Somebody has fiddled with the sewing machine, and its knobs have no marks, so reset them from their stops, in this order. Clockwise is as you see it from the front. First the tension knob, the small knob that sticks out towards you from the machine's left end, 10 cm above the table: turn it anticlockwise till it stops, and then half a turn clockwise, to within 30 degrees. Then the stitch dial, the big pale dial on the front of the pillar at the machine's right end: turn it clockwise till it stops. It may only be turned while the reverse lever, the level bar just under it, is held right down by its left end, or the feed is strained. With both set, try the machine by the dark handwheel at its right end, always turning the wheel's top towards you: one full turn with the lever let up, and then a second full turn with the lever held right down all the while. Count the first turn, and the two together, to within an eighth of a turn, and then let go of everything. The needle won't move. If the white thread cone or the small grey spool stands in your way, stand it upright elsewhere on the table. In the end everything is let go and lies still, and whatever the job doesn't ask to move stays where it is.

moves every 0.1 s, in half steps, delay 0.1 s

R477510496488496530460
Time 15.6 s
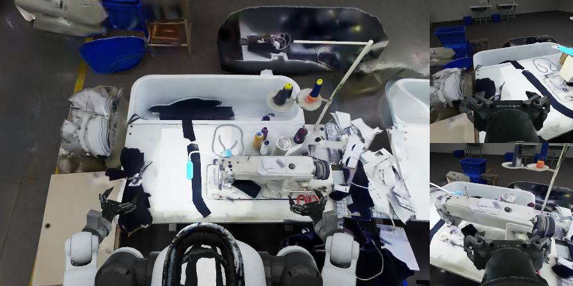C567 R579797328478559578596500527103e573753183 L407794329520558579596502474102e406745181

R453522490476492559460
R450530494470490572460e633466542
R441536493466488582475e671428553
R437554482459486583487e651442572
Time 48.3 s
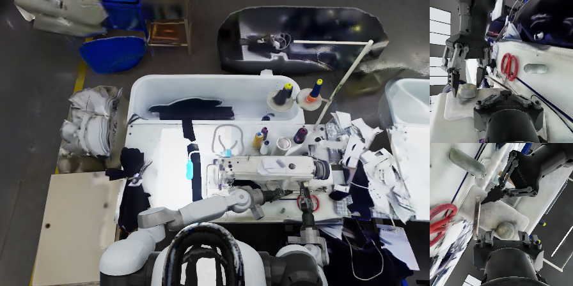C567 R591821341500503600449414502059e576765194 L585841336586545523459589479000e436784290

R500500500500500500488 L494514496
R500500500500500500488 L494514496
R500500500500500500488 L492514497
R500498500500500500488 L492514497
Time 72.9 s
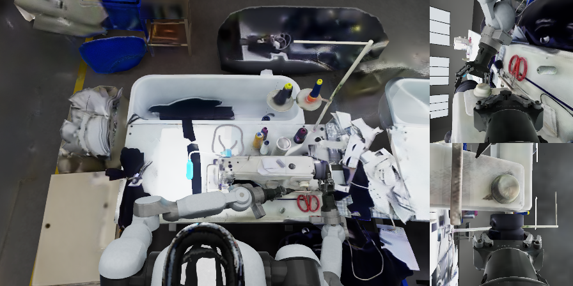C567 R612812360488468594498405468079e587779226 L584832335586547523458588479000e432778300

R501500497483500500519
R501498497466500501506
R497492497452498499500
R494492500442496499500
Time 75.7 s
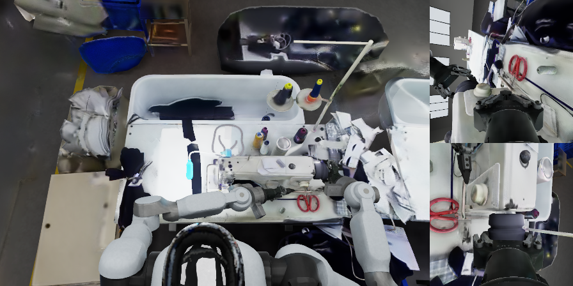C567 R612820357488579560498440580076e618749222 L584832335586547523458588479000e432778300

R499502498523500499500
R499502498528500500500
R499502498532500500500
R499502498535500501500
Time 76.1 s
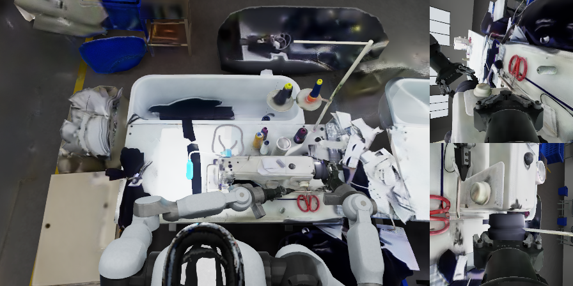C567 R612819358489566574498425566076e611753214 L584832335586547523458588479000e432778300

R499504498537500501500
R499504498537500501500
R501504497535502501500
R501504497535502501500
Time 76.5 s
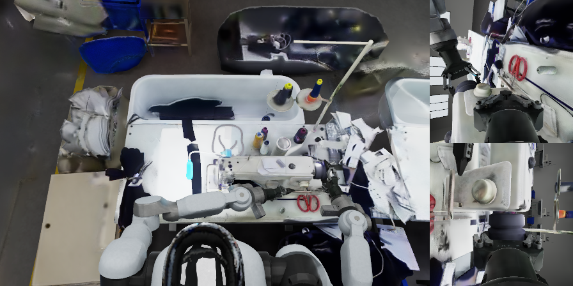C567 R612817359488542590497409542076e601759208 L584832335586547523458588479000e432778300

R501504497535500501500
R502506499535500501500
R502506499535502501500
R502506499535502501500
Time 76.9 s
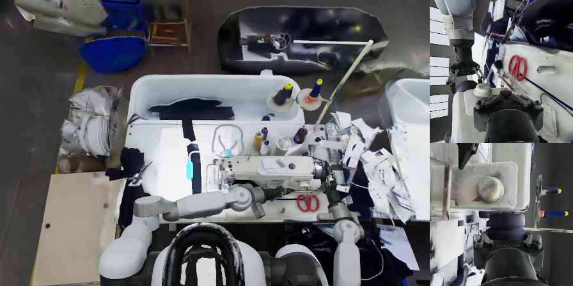C567 R612815360488515598497401515076e594766209 L584832335586547523458588479000e432778300

R502506499535500501500
R502506499535500501500
R502506499531502503500
R502504499529502502500
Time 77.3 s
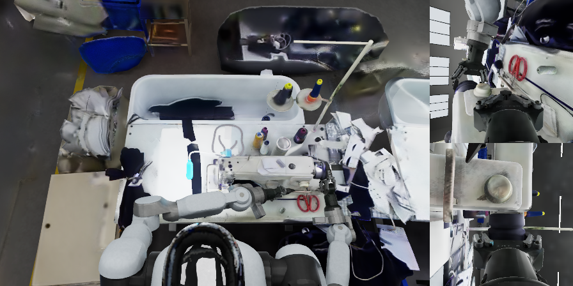C567 R612813360487488598497401487076e590774216 L584832335586547523458588479000e432778300

R502504499524500501500
R502504499518500502500
R502504499511500500500
R501504497506502500500
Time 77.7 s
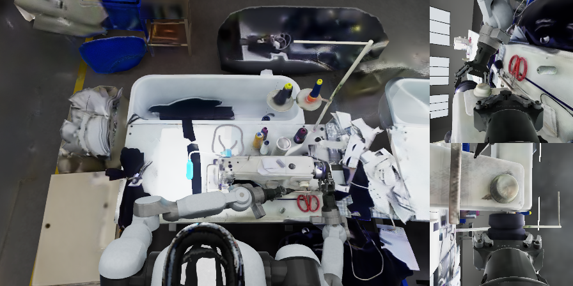C567 R612812360487471595498405470076e588779225 L584832335586547523458588479000e432778300

R501502497504502500526
R500500496502500499526
R497498499483500500519
R496498501466500501505
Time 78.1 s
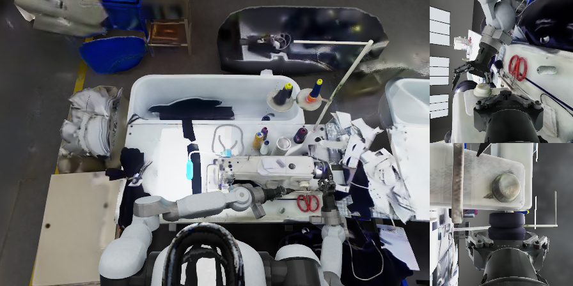C567 R613813360489471595498404471099e588778225 L584832335586547523458588479000e432778300

R493488498452498499500
R492490501442496499500
R487486501441496497500e551424439
R486488503441496497500e560428466
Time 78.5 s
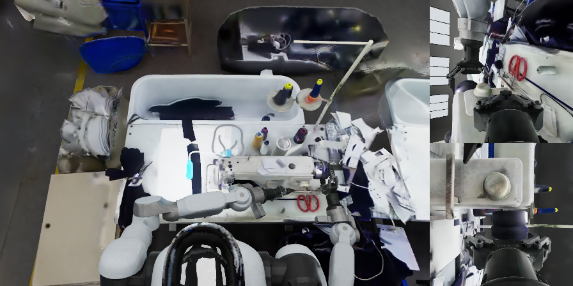C567 R614816360490511599499401511101e593768211 L584832335586547523458588479000e432778300

R484494502437496499500
R488492503439496498500
R487494501439496498500
R491500499439496498500
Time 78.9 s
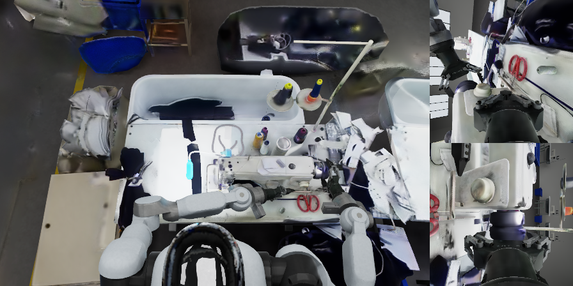C567 R613819358489557581500418557101e606756210 L584832335586547523458588479000e432778300

R494496500452496497495
R496502495461498498495
R494506496478498500492
R501498502496498500492
